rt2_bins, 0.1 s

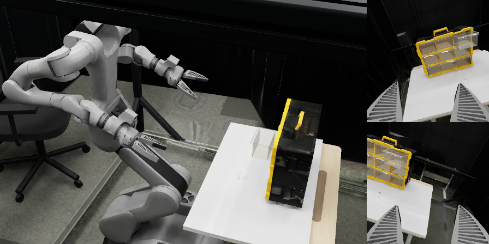R 111 -259 296, 92 1 -38, 13 -94 30, 119. L 111 256 309, 93 -1 -37, -11 -96 -26, 119. Base. Camera 640 -1460 1340, -28 78 -56, 94 34 0

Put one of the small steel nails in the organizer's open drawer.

0 128 128 128 128 128 128 2 128 128 128 128 128 128 3 132 130 129
